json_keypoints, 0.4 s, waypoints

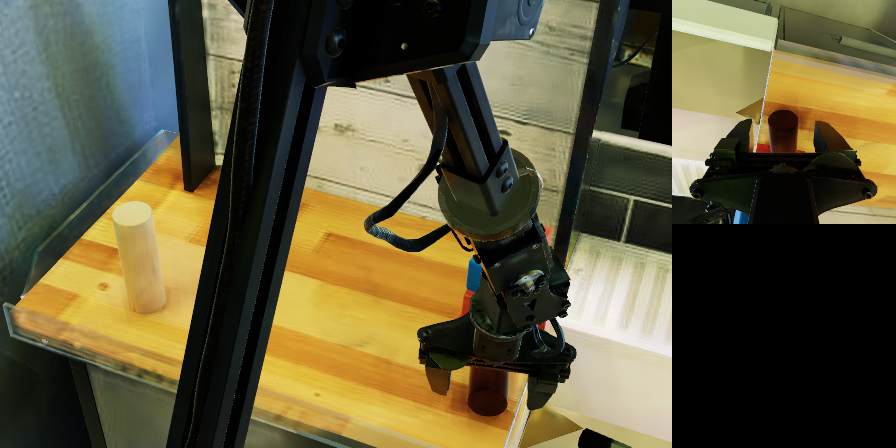R 302 -42 30, 28 7 -96, -26 97 0, 56. Camera -144 -138 534, 70 33 -64, 43 -90 0
{"arm": {"points": [268.4, -51.2, 145.0, 312.1, -78.8, 30.2, 292.2, -5.7, 30.1]}}

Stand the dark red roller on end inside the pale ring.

{"arm": {"points": [267.7, -51.6, 133.3, 310.7, -77.5, 18.5, 291.8, -8.1, 18.3]}}
